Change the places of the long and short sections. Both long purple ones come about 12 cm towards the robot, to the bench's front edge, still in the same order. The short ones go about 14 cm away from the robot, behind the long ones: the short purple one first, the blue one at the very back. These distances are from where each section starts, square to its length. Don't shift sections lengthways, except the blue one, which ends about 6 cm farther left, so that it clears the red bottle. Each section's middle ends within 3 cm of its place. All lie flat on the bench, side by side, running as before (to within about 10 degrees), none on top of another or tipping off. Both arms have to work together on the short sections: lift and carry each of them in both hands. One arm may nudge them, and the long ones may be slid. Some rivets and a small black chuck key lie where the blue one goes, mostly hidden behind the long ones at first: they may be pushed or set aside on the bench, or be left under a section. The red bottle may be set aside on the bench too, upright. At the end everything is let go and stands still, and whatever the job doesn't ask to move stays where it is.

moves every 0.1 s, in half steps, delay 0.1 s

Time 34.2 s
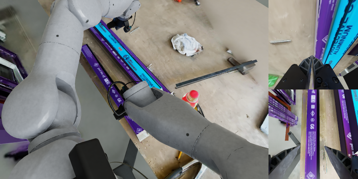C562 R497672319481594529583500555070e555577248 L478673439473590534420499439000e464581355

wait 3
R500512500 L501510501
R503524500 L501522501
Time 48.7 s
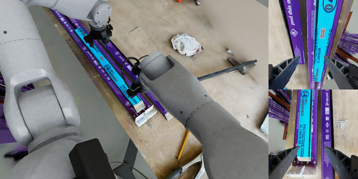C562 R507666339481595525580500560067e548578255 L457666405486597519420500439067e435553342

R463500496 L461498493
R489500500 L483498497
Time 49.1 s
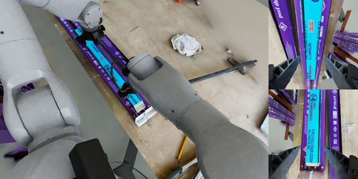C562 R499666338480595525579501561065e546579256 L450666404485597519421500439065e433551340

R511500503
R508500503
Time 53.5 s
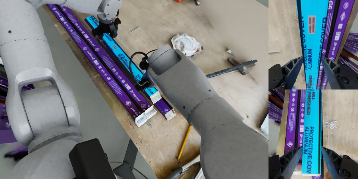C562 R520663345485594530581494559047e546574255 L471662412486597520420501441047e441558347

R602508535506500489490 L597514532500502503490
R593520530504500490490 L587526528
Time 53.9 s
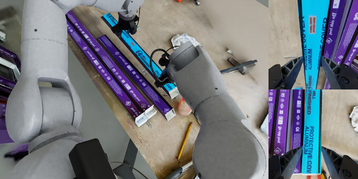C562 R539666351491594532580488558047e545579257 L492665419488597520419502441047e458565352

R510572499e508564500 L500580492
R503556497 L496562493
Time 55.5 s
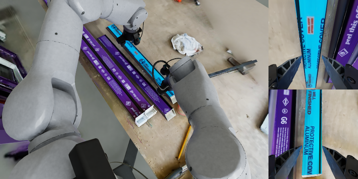C562 R542680351492594533580486558058e545590258 L493681418486597519419500441058e466574353

R490436493 L493438496503500497500
R483414485 L483416491506500494500
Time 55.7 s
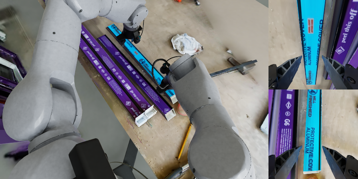C562 R541676351492594533580486558058e546587257 L493677418486597520419500441058e464571353

R465404472501500499514 L467408477510500485514
R451408461501500499515e535438458 L454414464515500478514
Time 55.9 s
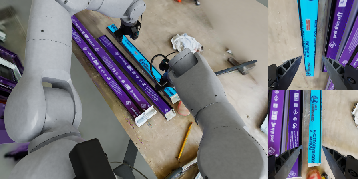C562 R537665348493594533581486558063e549579254 L489665417489596524419505442064e452564350

R465444472500498500509e522466474 L471452467509500480508
R471454478501498501509 L477456470507500482509
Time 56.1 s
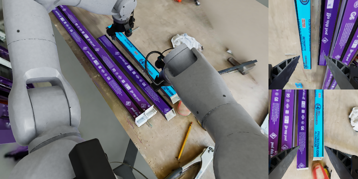C562 R533660346493594533580486558071e551575251 L486661414494596527419511442071e443560348

R465450472500500500509 L465446469510500482509
R467452477500500500508 L471454475509500486508
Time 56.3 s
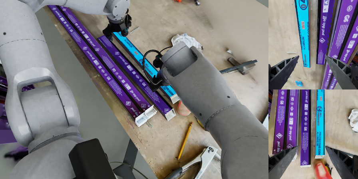C562 R530656343493594533580486558077e552573249 L483657411500595530420518443077e435557344

R481468485e493460490 L481466485506500492500
R493486493e490470496 L490486493
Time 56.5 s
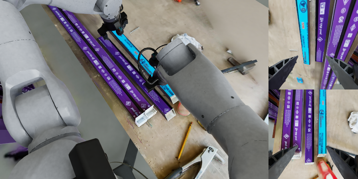C562 R527652341492594533580487558081e553570248 L480652409504595532421523443081e430553340

R503494497 L497494497
L500502497
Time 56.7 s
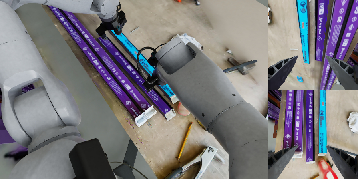C562 R527650341493594533580486558082e552567248 L479651408505594533421524443082e429552339

hold
hold
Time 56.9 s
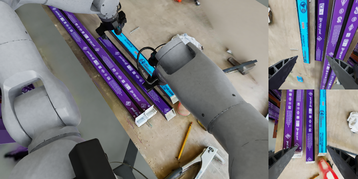C562 R527650340493594533580486558082e552567248 L479651408505594533421524443082e429552339

hold
hold
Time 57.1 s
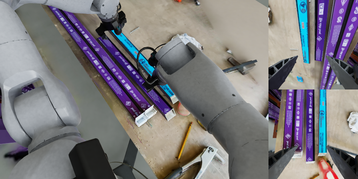C562 R527650340493594533580486558082e552567248 L479651408505594533421524443082e429552339

hold
hold
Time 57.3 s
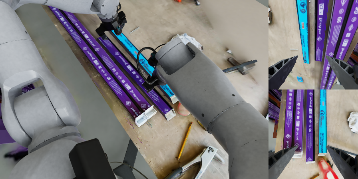C562 R527650340493594533580486558082e552567248 L479651408505594533421524443082e429552339

hold
hold
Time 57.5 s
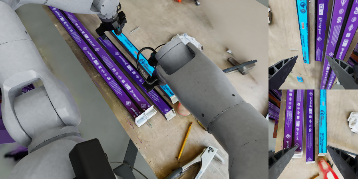C562 R527650340493594533580486558082e552567248 L479651408505594533421524443082e429552339

hold
hold
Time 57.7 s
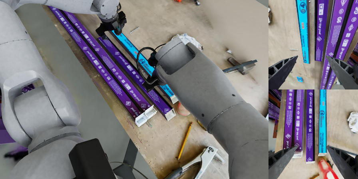C562 R527650340493594533580486558082e552567248 L479651408505594533421524443082e429552339

hold
hold
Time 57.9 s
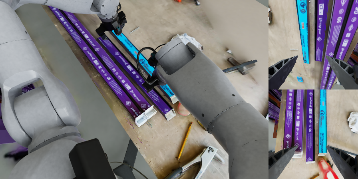C562 R527650340493594533580486558082e552567247 L479651408505594533421524443082e429552339

done
